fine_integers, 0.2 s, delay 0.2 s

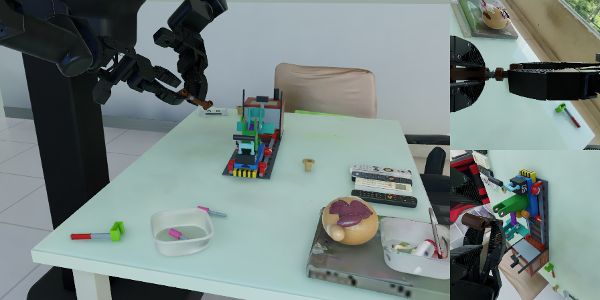R 204 -52 274, 52 70 -49, -49 71 50, 57. L 239 -4 244, 35 -70 -63, -78 16 -61, 19. Camera 648 -1114 556, -26 89 -37, 96 28 0
20352,-5200,27449,-3533,21969,9081,5732,23879,-420,24388,14865,-23186,13096,1907

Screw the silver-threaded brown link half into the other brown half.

20705,-5453,27334,-11534,17683,4101,5841,23891,-405,24395,14871,-23193,13087,0
